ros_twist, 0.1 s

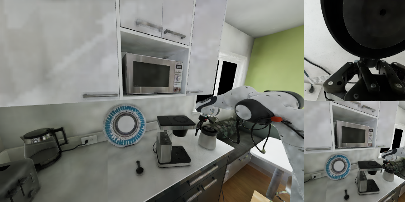R 601 -281 139, 23 7 -97, -24 97 2, 29. Camera 130 605 618, 83 -52 -21, -53 -85 2

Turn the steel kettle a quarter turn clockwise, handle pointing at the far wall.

twist: {linear: {x: -0.004, y: -0.029, z: 0.002}, angular: {x: 0.00, y: 0.00, z: -0.33}}
gripper: {position: 0.000}
